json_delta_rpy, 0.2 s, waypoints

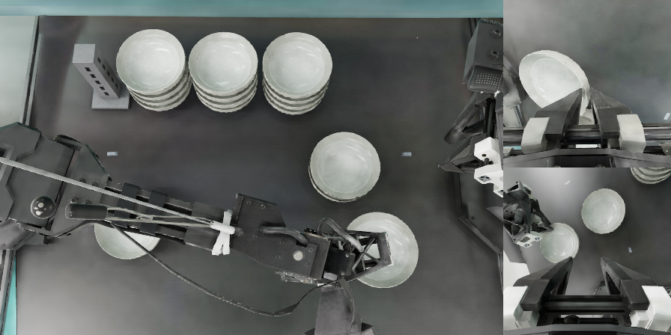R 11 -248 254, -8 46 -88, 91 -32 -25, 38. L -113 -138 97, 6 -37 -93, -14 92 -37, 8. Camera -162 -4 799, 26 1 -96, 1 -100 -1

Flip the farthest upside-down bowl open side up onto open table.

{"right": {"position": {"x": 0.0, "y": -0.1, "z": -0.6}, "rotation": {"roll": 0.0, "pitch": -0.4, "yaw": -0.1}, "grip": 0.59}, "left": {"position": {"x": 5.3, "y": -2.4, "z": 6.7}, "rotation": {"roll": -0.9, "pitch": -0.1, "yaw": 0.9}, "grip": 0.00}}
